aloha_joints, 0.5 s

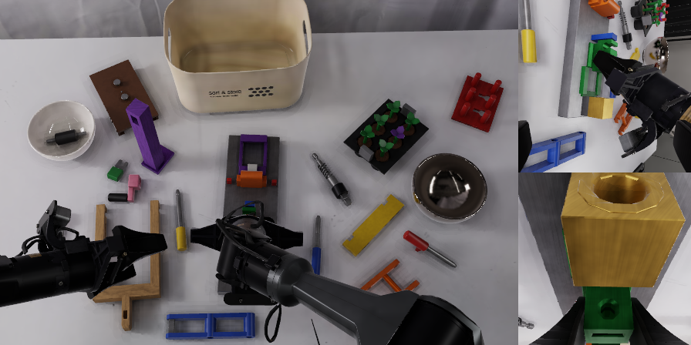R joints 43 119 -80 -35 43 -102, 358 1 55, 51 -3 -86, 6 100 0, 28. L joints 6 88 -35 -78 60 49, 287 153 147, 33 -79 -52, 6 -53 84, 100. Camera -3 -4 968, 45 -1 -89, -3 -100 0
[0.100, 1.528, -0.618, -1.367, 1.048, 0.862, 1.00, 0.759, 2.076, -1.404, -0.614, 0.752, -1.785, 0.28]

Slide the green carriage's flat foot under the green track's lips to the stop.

[0.100, 1.528, -0.618, -1.367, 1.048, 0.862, 1.00, 0.763, 2.085, -1.390, -0.619, 0.742, -1.761, 0.25]
